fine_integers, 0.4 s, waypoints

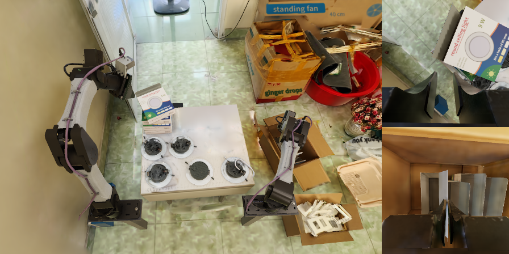R 444 -610 -330, 11 -65 -75, -94 -30 12, 4. L 429 239 201, 44 -54 -72, -68 -72 13, 28. Camera -165 -12 962, 49 1 -87, -3 -100 -2
44374,-61018,-32963,20942,-14537,6688,356,42897,23909,20071,24476,-8949,8996,2767

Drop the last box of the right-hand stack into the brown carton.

43011,-62163,-35608,20348,-14419,6738,2744,48551,19293,19301,20736,-11699,9301,2686
